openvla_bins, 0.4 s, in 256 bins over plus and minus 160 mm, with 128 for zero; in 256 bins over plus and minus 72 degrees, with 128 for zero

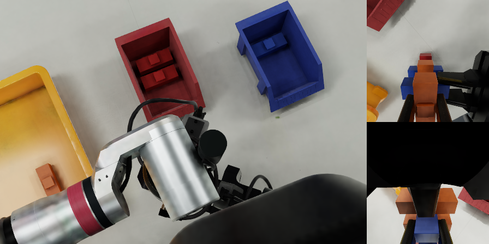R 17 119 919, -92 -29 26, 34 -92 19, 26. L -13 104 887, 0 20 98, 94 33 -7, 26. Camera 1000, 0 -20 -98

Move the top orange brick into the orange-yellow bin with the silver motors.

128 128 128 128 128 128 39 128 127 125 128 128 129 45
